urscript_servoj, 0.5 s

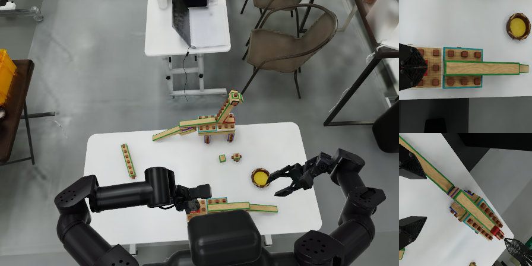R joints -48 -54 76 -43 -12 -74 61, 338 -287 215, -16 70 -70, 75 55 38, 58. L joints -70 47 -92 -131 57 66 -7, 282 48 223, 0 -33 -94, -100 -3 1, 0. Camera 7 38 1464, 45 -2 -89, -7 -100 -1
servoj([-0.8430, -0.9477, 1.3282, -0.7541, -0.2148, -1.2991, 1.0695]) # right
rq_move(112) # right
servoj([-1.2137, 0.8118, -1.6060, -2.2808, 0.9925, 1.1499, -0.1270]) # left
rq_move(255) # left

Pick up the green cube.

servoj([-0.7064, -1.0432, 1.3040, -0.9892, -0.2625, -0.9334, 0.8075]) # right
rq_move(86) # right
servoj([-1.0979, 1.0853, -1.6372, -2.1851, 0.8154, 0.5700, -0.3193]) # left
rq_move(136) # left
